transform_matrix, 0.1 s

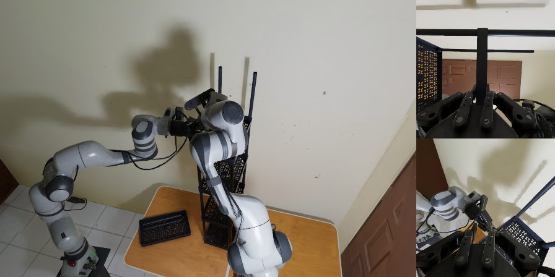R 274 -173 875, 66 43 -62, 65 -73 19, 32. L 337 -201 771, -4 -100 0, 0 0 100, 28. Camera -585 -351 1545, 74 12 -66, 15 -99 -1
right matrix: 0.372 0.653 0.660 0.274 0.526 -0.734 0.429 -0.173 0.765 0.188 -0.616 0.875; gripper: 0.032
left matrix: 0.999 0.001 -0.040 0.337 -0.040 0.003 -0.999 -0.201 -0.001 1.000 0.003 0.771; gripper: 0.028

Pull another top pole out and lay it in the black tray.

right matrix: 0.389 0.625 0.677 0.302 0.469 -0.767 0.438 -0.193 0.793 0.148 -0.591 0.880
left gripper: 0.000
